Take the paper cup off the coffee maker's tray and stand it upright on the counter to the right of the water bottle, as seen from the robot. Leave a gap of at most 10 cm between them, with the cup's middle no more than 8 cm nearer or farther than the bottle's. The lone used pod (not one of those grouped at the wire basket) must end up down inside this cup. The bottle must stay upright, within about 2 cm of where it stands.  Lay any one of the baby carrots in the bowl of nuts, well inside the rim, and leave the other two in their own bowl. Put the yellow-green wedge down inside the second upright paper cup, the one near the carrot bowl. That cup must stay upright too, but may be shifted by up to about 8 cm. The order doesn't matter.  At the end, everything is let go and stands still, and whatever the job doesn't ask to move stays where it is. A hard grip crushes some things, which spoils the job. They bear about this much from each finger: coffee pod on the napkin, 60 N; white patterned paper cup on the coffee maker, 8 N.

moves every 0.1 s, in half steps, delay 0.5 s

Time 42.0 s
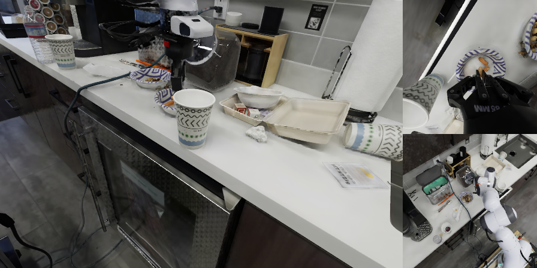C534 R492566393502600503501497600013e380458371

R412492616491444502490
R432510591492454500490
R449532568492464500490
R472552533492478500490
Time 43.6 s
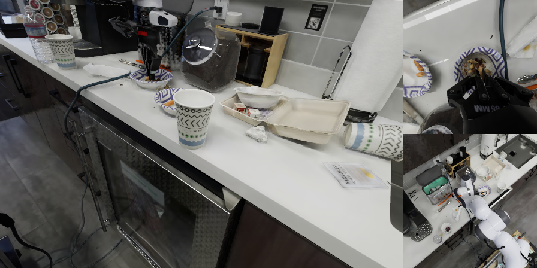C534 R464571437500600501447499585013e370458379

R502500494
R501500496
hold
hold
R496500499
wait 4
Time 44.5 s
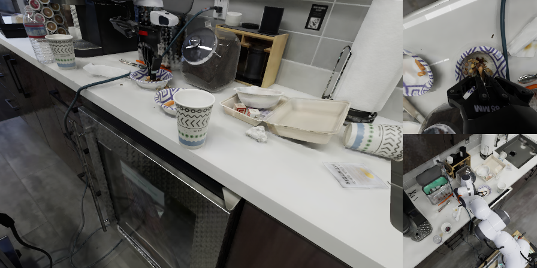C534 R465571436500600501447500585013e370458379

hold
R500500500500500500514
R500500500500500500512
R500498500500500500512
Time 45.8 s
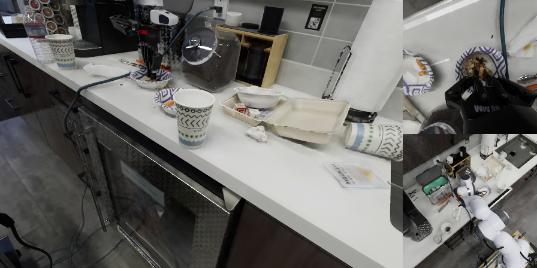C534 R465570436500600500447500585025e370458379

R466426480501502502540
R470452481501502502540
R475478485499502502540
R481492486500500500535
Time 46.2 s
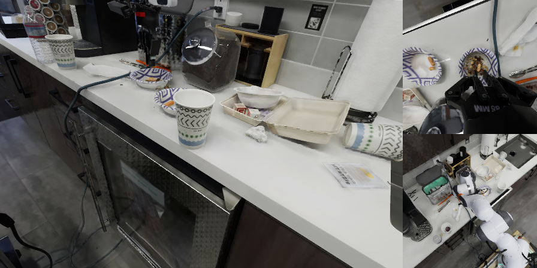C534 R464556435501600499446501584026e367453375

R482500489500500500526
R484500489500500500518
R484498489500502500509
R486498490
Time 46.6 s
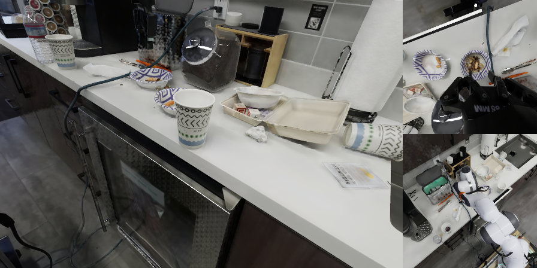C534 R462544434500600500447500584058e364448370

R488498492
R491496495
R496498499
hold
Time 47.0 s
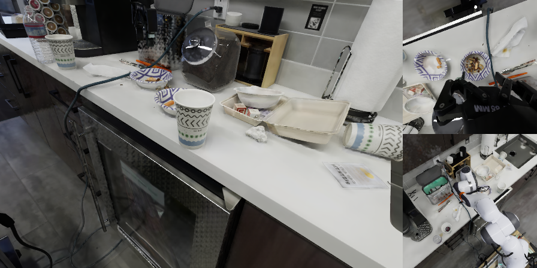C534 R461544434500600499446501584088e364447370

R503502503
R503502503
R503502503
R503502503
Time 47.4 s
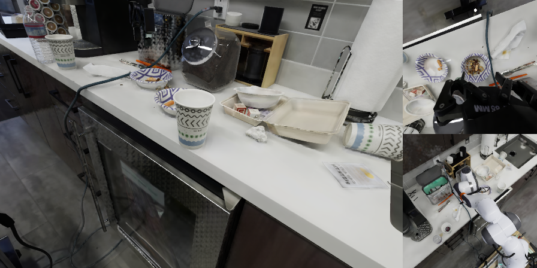C534 R459544433499600499447501585088e363446368

R503502503
hold
hold
hold
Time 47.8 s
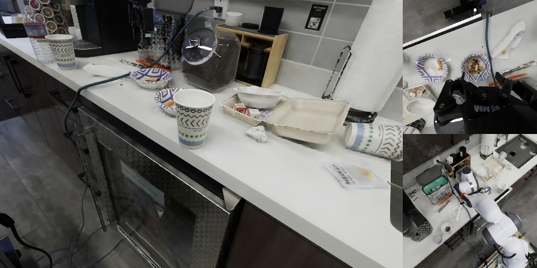C534 R459543432500600500447500585088e363445368

hold
hold
hold
hold
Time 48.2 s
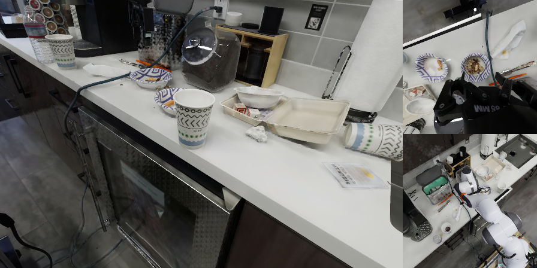C534 R459543433500600500447500585088e363445368

R504502501
R504502501
R504500501
R504500501
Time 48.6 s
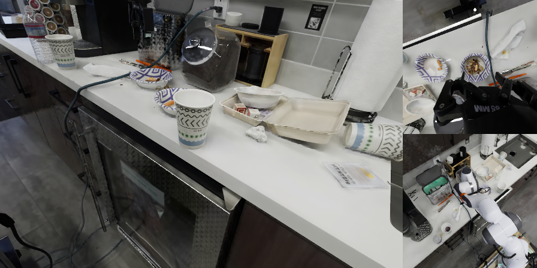C534 R459543433500600500447500585088e363445368

hold
hold
hold
hold
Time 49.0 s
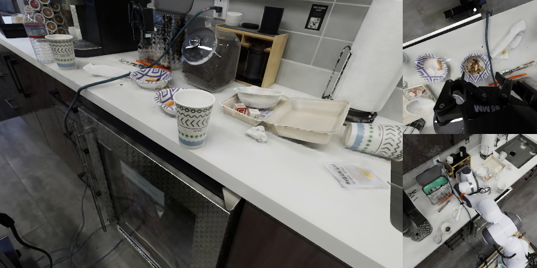C534 R459544433500600500447500585088e363445368

done
